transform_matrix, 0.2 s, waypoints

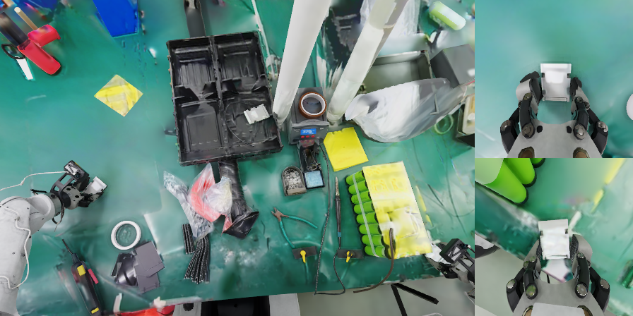R 239 -659 15, 39 36 -85, 67 -74 0, 56. L 442 506 15, 44 -32 -84, -59 -80 0, 55. Camera 315 -5 972, 25 0 -97, 1 -100 0
right matrix: 0.628 0.671 0.395 0.239 0.568 -0.741 0.358 -0.659 0.533 0.000 -0.846 0.015; gripper: 0.056
left matrix: 0.676 -0.595 0.436 0.442 -0.502 -0.804 -0.318 0.506 0.540 -0.004 -0.842 0.015; gripper: 0.055

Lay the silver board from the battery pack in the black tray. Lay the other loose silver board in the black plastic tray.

right matrix: 0.635 0.665 0.394 0.240 0.565 -0.747 0.350 -0.660 0.527 0.000 -0.850 0.018; gripper: 0.016
left matrix: 0.686 -0.586 0.432 0.442 -0.496 -0.810 -0.312 0.506 0.533 -0.001 -0.846 0.015; gripper: 0.014
